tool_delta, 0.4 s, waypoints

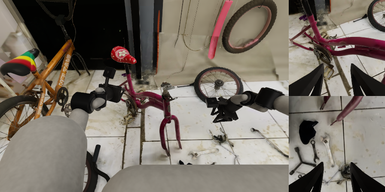R 319 579 396, -36 93 7, 6 -5 100, 39. L -135 476 493, 36 55 76, 92 -7 -38, 39. Base. Camera 923, -2 73 69, 100 3 0

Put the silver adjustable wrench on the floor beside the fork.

R426463560514494479501 L514441473547481499501 B500500499
